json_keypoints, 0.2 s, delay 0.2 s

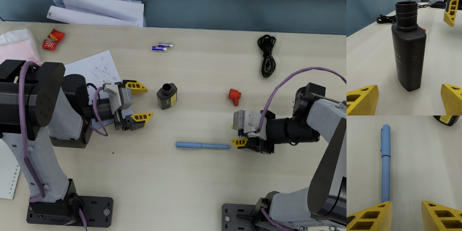R 203 -163 44, 5 76 -65, 100 -4 3, 29. L 275 70 42, 28 -94 -18, -96 -29 0, 64. Camera 14 -15 796, 29 2 -96, 5 -100 0
{"right": {"points": [196.1, -253.9, 121.7, 177.9, -161.9, 42.9, 227.2, -164.0, 44.6]}, "left": {"points": [240.5, 183.5, 62.7, 234.4, 58.3, 41.5, 314.7, 82.5, 41.7]}}

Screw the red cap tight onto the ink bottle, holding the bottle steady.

{"right": {"points": [241.2, -276.5, 127.8, 225.8, -179.8, 54.1, 275.4, -184.7, 54.1]}, "left": {"points": [238.9, 184.7, 60.4, 233.6, 59.5, 39.6, 313.4, 84.0, 39.0]}}
